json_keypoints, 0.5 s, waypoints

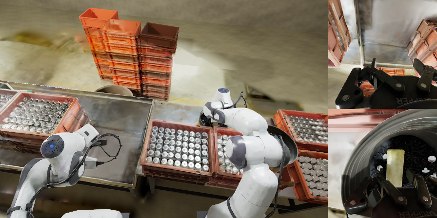R 605 -400 107, -13 -12 -98, 13 98 -13, 59. L 348 359 362, 49 0 -87, 1 100 1, 88. Camera -42 33 1126, 62 -3 -78, -2 -100 3
{"right": {"points": [620.5, -386.1, 224.9, 600.3, -438.9, 112.0, 610.3, -361.6, 101.5]}, "left": {"points": [289.1, 358.6, 466.4, 347.9, 412.9, 362.0, 347.3, 305.1, 361.3]}}

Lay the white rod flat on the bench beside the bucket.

{"right": {"points": [627.2, -387.5, 215.6, 606.3, -440.2, 102.8, 616.7, -363.6, 92.1]}, "left": {"points": [289.1, 358.6, 466.4, 347.9, 413.2, 362.0, 347.3, 304.8, 361.3]}}
